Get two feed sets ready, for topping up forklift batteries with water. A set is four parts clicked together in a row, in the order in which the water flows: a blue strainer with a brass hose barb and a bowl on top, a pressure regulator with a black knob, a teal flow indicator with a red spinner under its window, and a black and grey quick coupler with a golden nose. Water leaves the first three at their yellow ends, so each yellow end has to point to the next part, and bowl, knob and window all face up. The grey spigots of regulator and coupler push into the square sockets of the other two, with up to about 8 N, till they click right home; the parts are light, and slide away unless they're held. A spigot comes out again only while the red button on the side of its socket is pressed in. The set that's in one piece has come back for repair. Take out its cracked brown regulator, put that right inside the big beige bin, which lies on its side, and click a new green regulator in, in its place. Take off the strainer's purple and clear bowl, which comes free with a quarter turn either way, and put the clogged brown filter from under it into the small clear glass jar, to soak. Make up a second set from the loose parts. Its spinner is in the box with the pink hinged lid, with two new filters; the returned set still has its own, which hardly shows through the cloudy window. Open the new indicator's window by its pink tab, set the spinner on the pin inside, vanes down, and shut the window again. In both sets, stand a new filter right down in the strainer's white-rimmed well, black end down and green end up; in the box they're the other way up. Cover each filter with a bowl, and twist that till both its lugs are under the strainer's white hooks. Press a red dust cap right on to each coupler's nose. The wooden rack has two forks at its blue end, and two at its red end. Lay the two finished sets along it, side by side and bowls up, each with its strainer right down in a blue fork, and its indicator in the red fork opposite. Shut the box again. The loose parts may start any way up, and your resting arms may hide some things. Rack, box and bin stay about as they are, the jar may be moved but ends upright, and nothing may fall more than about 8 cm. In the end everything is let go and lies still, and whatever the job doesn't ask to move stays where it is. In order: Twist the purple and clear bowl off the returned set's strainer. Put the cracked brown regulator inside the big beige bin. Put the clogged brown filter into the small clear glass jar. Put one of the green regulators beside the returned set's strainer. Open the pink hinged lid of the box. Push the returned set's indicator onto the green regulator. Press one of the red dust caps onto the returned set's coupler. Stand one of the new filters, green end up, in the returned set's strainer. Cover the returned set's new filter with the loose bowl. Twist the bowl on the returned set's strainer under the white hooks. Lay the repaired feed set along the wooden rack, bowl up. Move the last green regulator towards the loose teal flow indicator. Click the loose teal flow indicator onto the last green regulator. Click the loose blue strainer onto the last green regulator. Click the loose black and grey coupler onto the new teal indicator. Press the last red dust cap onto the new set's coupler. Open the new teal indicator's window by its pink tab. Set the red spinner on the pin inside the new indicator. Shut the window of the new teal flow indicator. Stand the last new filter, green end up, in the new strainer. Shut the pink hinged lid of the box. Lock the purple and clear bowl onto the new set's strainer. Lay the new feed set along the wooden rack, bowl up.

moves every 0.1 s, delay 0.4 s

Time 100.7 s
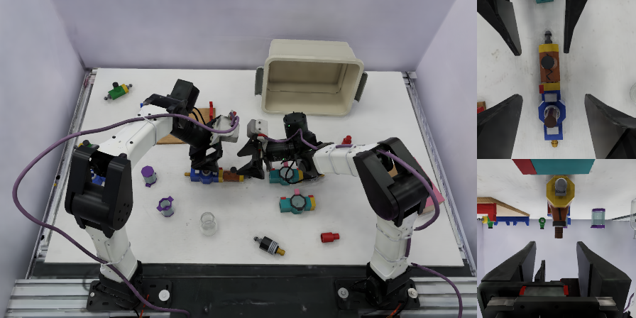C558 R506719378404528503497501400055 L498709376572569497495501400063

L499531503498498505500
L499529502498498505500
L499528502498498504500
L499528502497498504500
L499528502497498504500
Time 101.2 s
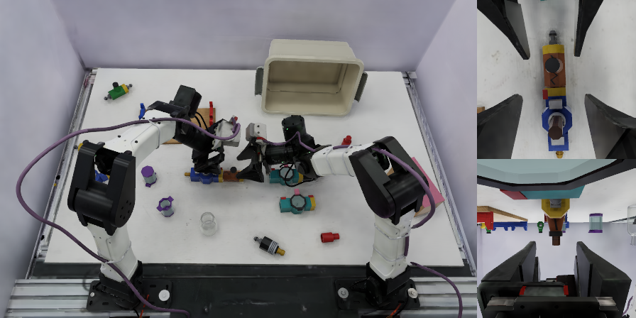C558 R506722377404529502498499400055 L499714378573569499495503400063

L499525501497498505500
L498523500497498505500
L498520500497498505500
L498520500496498504500
L497519499496498505500
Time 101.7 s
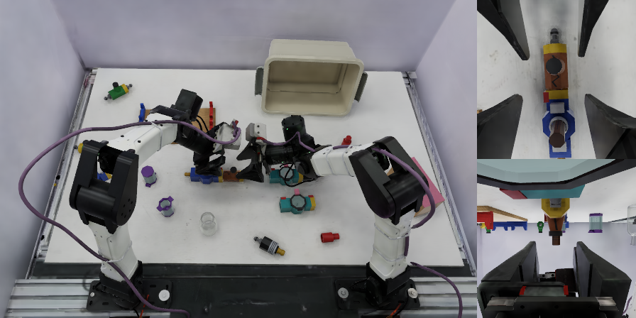C558 R506722377404529502498499400055 L499718378573569499495504400063

L497520499496498505500
L497517499496498504500
L498511499498499503500
L499504500
hold
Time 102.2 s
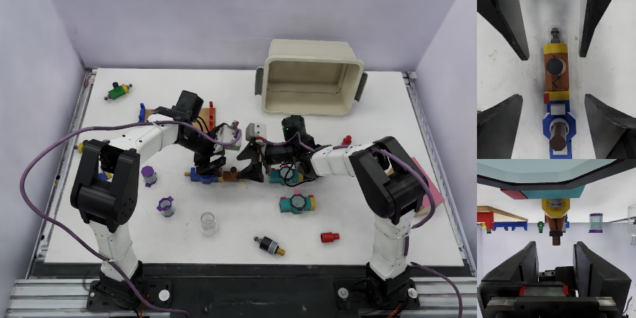C558 R506722377404529502498499400055 L499719379572569499496504400063

hold
hold
hold
R500510500 L500508500
R500519500 L499517500
